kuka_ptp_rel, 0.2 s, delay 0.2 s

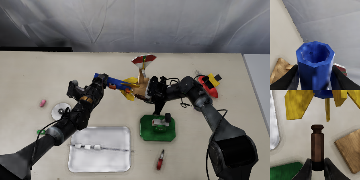R joints 12 107 -73 44 51 -91, 378 -100 155, 20 57 -80, 97 -24 7, 16. L joints -31 93 -51 -31 -18 -54, 421 84 227, 88 -33 -34, 23 -33 92, 39. Camera -4 -3 926, 48 -5 -88, -2 -100 4

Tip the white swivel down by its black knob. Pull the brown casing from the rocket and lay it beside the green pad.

R: PTP_REL {A1 0.05, A2 0.03, A3 -0.05, A4 0.01, A5 -0.06, A6 0.05}
R: GRIP(0.0)
L: PTP_REL {A1 -0.17, A2 0.02, A3 -0.01, A4 -0.40, A5 -0.25, A6 0.27}
L: GRIP(0.0)
